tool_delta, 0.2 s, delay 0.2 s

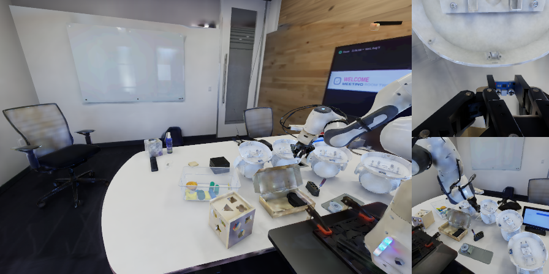R 586 452 932, 4 92 39, 100 -1 -8, 29. Camera 655, 1 35 94, 100 -3 0

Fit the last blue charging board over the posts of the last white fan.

R515494500502502499472
